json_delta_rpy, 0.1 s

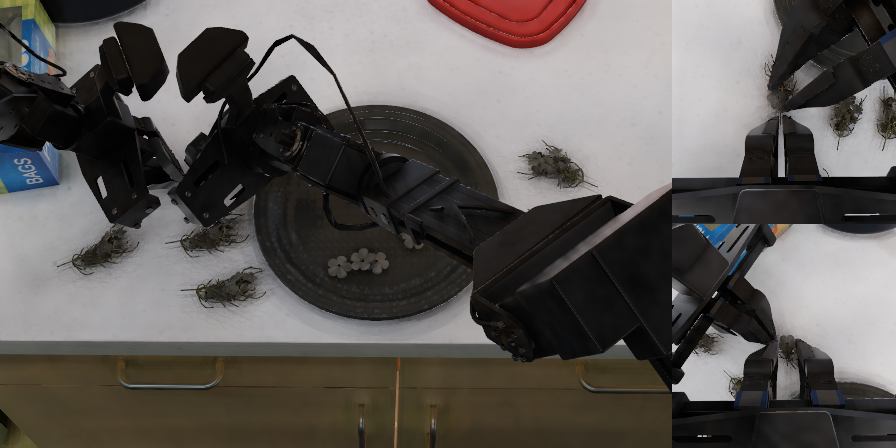R 517 170 38, 45 58 -68, 79 -61 0, 18. L 508 198 17, 22 -50 -84, -92 -39 0, 3. Camera -1 -1 852, 48 5 -88, 3 -100 -4

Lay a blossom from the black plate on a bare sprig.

{"right": {"position": {"x": -1.7, "y": -0.6, "z": -1.6}, "grip": 0.18}, "left": {"grip": 0.00}}
